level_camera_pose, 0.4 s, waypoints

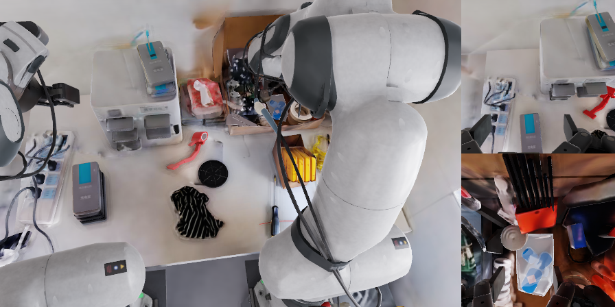R 217 849 697, -3 99 13, 99 1 15, 62. L -321 557 401, -4 89 45, 99 -1 11, 89. Camera 934, 6 88 48, 100 -7 0
R554712424497599513599501515062 L420639350496589545599499511089

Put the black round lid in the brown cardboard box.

R543699406497600508596500528061
